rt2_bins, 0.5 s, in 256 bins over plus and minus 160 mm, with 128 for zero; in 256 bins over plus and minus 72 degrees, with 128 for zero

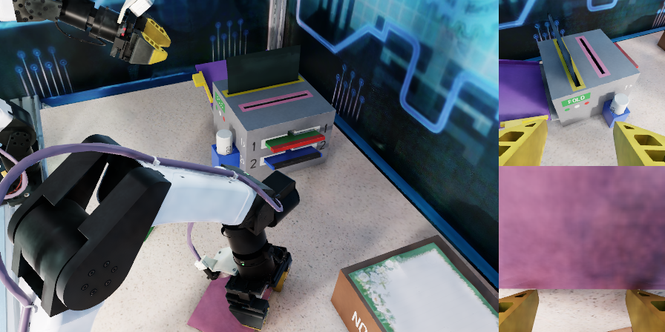R 358 -201 14, 17 -26 -95, 76 65 -4, 65. L 330 264 261, 84 -34 -43, -38 -93 0, 49. Camera 160 -514 658, 32 67 -67, 91 -41 3

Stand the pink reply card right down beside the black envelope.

0 122 138 128 128 128 135 76 128 128 128 128 128 128 117
